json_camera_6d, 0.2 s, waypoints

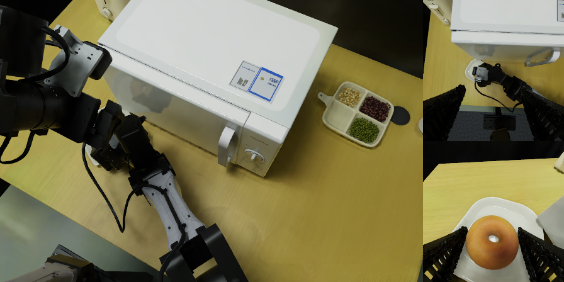R -260 -12 807, -68 -29 67, 62 -73 31, 87. L -188 -52 515, 21 -8 97, 89 42 -16, 94. Camera 765, 0 -38 -93
{"right": {"position": [-0.260, -0.012, 0.807], "rotation": [-0.397, -0.623, -0.674, 0.616, -0.726, 0.307], "gripper": 0.087}, "left": {"position": [-0.188, -0.052, 0.515], "rotation": [0.399, -0.902, -0.162, 0.892, 0.423, -0.162], "gripper": 0.094}}

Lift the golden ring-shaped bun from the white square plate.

{"right": {"position": [-0.259, -0.009, 0.806], "rotation": [-0.405, -0.627, -0.666, 0.610, -0.727, 0.314], "gripper": 0.073}, "left": {"position": [-0.188, -0.052, 0.515], "rotation": [0.399, -0.902, -0.163, 0.891, 0.423, -0.162], "gripper": 0.094}}
